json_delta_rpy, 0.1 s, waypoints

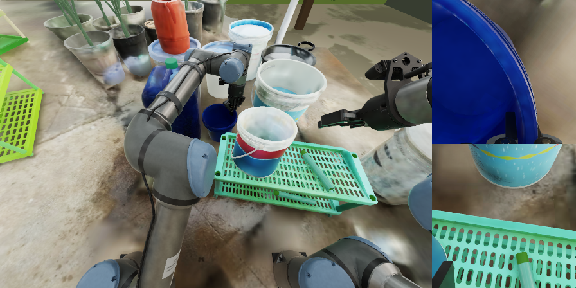R 378 -358 428, 50 1 -86, 0 -100 -1, 87. L 677 -102 197, -11 4 -99, 57 -81 -10, 8. Camera 87 -7 750, 57 -1 -82, -1 -100 0

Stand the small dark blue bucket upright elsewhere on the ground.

{"left": {"position": {"x": 3.7, "y": -3.0, "z": 33.2}, "rotation": {"roll": -1.1, "pitch": -1.3, "yaw": 0.0}, "grip": 0.00}}
